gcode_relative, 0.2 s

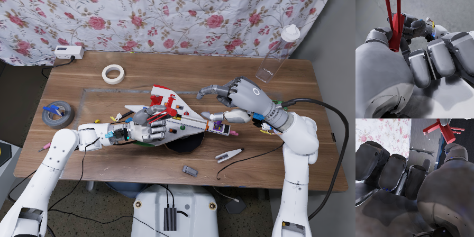R 424 -62 457, 3 90 -44, -69 -30 -66, 35, tips -41 -145 233, -37 -189 235, -13 -144 135, 8 -147 132, 28 -154 129. L 432 32 411, -14 -52 84, -5 -84 -54, 15, tips -56 153 223, -57 177 223, -25 147 126, -5 154 128, 13 161 121. Camera 149 4 947, 43 0 -90, 2 -100 1

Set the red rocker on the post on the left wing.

T1 G91 G1 X-8.3 Y24.2 Z-1.1 A-2.4 B-3.7 C1.5 S37.6
T2 G91 G1 X-0.3 Y0.4 Z0.5 A0.1 B-0.1 C0.1 S0.0
